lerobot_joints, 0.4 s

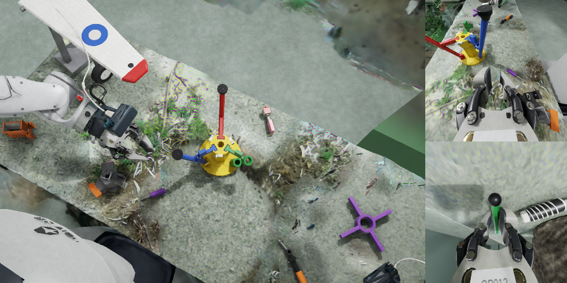R joints -143 41 72 -74 -26 -39 6, 312 -618 14, -6 -11 -99, 87 -49 0, 15. L joints 39 -39 -1 -92 52 -36 19, 352 54 92, 1 -94 -34, -100 -2 0, 17. Camera 176 -213 956, 30 17 -94, 48 -88 0
{"right_j1.pos": -143.4, "right_j2.pos": 40.6, "right_j3.pos": 72.4, "right_j4.pos": -74.1, "right_j5.pos": -25.9, "right_j6.pos": -38.9, "right_j7.pos": 5.9, "right_grip.pos": 12, "left_j1.pos": 39.3, "left_j2.pos": -38.8, "left_j3.pos": -0.8, "left_j4.pos": -92.2, "left_j5.pos": 51.9, "left_j6.pos": -35.8, "left_j7.pos": 19.4, "left_grip.pos": 13}

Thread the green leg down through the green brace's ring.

{"right_j1.pos": -136.9, "right_j2.pos": 42.2, "right_j3.pos": 68.8, "right_j4.pos": -76.8, "right_j5.pos": -25.9, "right_j6.pos": -41.2, "right_j7.pos": 6.4, "right_grip.pos": 0, "left_j1.pos": 39.3, "left_j2.pos": -38.8, "left_j3.pos": -0.8, "left_j4.pos": -92.2, "left_j5.pos": 51.9, "left_j6.pos": -35.8, "left_j7.pos": 19.4, "left_grip.pos": 13}
